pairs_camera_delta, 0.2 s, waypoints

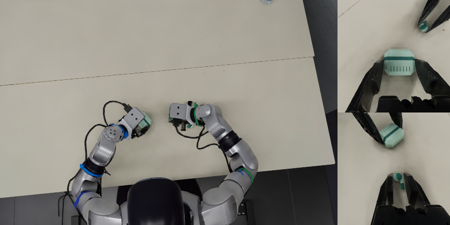R 9 21 1094, -71 12 69, 5 -97 22, 17. L -93 30 1089, 53 -28 80, 66 73 -18, 54. Camera 1089, 0 -21 -98

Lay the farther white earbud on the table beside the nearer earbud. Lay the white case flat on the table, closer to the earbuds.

R: position x=-2 y=+0 z=+0 rotation rx=+0.0 ry=-0.3 rz=-0.5 grip=-17 | L: position x=+2 y=+0 z=+2 rotation rx=+0.1 ry=+0.0 rz=+0.2 grip=-23
